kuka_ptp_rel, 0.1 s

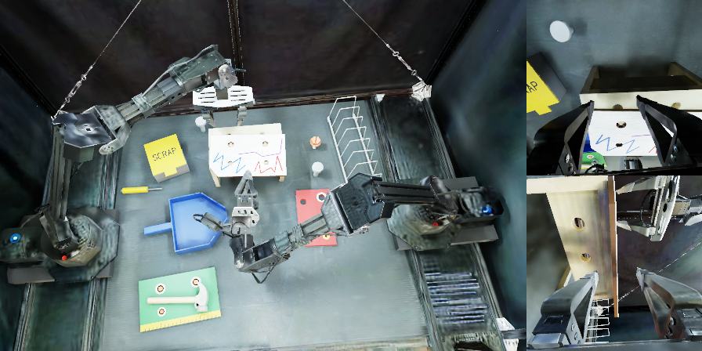R joints 13 48 -11 -80 104 40, 105 -2 134, 100 -7 1, -1 0 100, 50. L joints 34 33 -32 0 90 -58, 270 48 151, -1 2 -100, 1 -100 -2, 55. Camera -287 -20 983, 42 -2 -91, -9 -100 -2

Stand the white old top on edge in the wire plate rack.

R: PTP_REL {A1 -0.50, A2 -0.28, A3 0.54, A4 -0.31, A5 -0.50, A6 0.20}
R: GRIP(50.4)
L: PTP_REL {A1 0.55, A2 -2.87, A3 3.96, A4 -0.19, A5 -0.85, A6 0.98}
L: GRIP(55.4)
